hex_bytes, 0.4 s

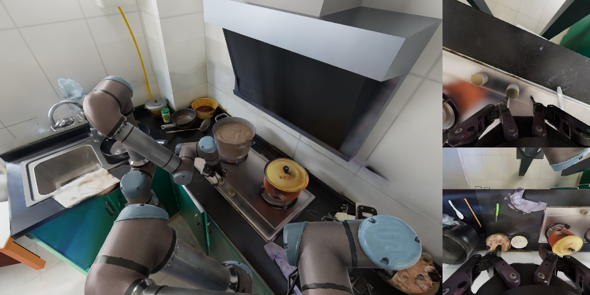R 364 594 216, 36 89 28, -62 0 79, 87. L -14 939 751, 16 97 18, -87 5 50, 52. Camera 999, 0 69 72, 100 0 0

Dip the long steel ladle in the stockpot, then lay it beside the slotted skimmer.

80080080080080080000E66BC0E87C6DE5B8652693
